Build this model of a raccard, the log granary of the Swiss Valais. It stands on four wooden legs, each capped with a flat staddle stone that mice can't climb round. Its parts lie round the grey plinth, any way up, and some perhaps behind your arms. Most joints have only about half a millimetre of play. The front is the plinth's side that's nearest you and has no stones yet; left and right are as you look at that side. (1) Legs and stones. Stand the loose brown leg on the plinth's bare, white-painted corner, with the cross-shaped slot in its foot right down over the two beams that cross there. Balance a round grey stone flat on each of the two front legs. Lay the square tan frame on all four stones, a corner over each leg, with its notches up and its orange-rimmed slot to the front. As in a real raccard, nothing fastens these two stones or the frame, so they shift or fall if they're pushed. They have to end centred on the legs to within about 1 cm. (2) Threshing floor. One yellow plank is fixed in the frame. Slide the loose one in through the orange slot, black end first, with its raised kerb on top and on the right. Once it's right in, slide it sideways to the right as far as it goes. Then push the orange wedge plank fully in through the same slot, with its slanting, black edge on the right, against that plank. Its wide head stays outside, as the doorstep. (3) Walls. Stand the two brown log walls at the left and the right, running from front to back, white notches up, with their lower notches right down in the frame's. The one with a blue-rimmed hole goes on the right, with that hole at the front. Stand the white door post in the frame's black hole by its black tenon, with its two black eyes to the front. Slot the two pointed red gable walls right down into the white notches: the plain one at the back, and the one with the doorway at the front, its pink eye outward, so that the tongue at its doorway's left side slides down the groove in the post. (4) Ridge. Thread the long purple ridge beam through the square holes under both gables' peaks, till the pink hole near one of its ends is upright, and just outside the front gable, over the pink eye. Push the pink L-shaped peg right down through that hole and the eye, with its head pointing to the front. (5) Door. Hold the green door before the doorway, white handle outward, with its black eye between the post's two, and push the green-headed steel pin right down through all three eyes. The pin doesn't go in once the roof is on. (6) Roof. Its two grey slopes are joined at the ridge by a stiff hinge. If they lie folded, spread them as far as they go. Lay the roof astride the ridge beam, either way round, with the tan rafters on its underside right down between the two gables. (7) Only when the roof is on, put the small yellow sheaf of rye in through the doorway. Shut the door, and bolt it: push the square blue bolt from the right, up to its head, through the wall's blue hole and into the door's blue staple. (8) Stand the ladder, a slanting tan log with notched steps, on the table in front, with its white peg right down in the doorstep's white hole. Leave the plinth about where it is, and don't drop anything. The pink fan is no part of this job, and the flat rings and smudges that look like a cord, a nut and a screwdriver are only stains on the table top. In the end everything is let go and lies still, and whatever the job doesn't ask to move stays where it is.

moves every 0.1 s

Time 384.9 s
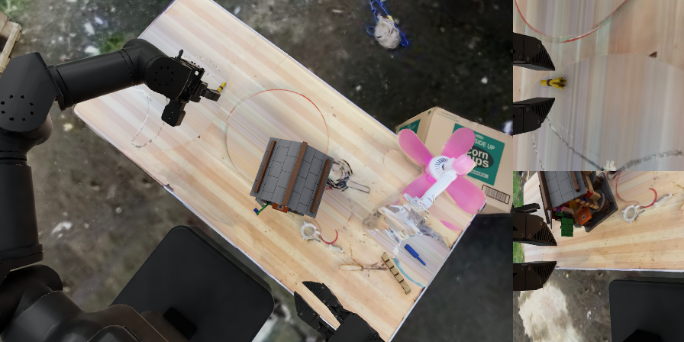C581 R527674210454579540433500425022e561629107 L466733351523591534418500557038e400632290

L502499501
L502499501
L502498501
L501498501
L501498501
L501498501
L501498501
L501498501
L501498501
L501498500
L501499500
hold
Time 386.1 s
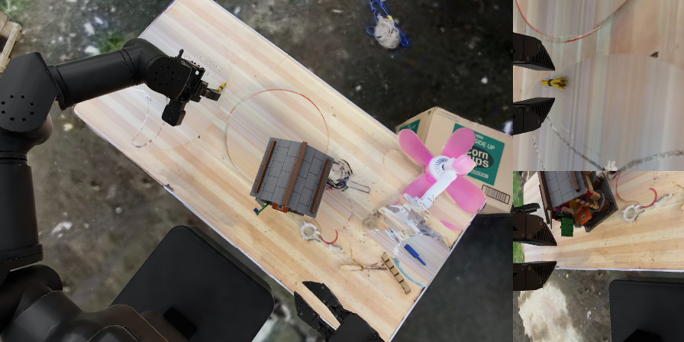C581 R527674210454579540433500425022e561629107 L466733351523591534418500557038e401632290

hold
L503509502500501500500
L505517505500502501500
L502515503
L501513503
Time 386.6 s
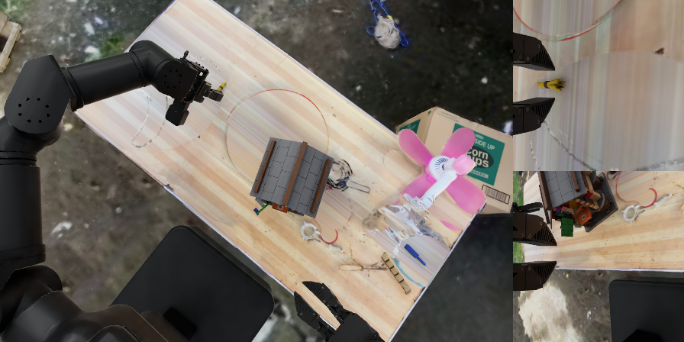C581 R527674210454579540433500425022e561629107 L468737352524591534419499559038e404634290

L502513504
L502514503
L501512503
L500509503
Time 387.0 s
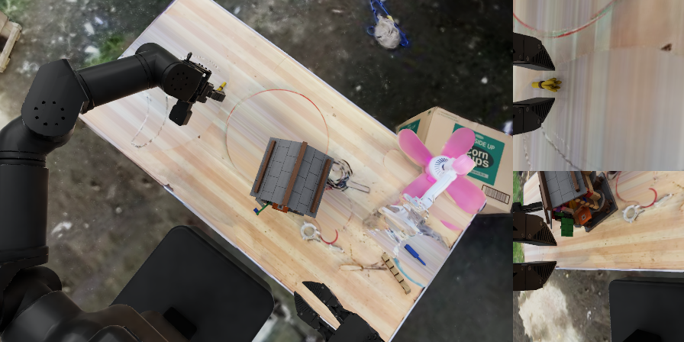C581 R527674210454579540433500425022e561629107 L469742354524591533419499558038e408637289

L500508502
L501508502
L501508502
L501508502
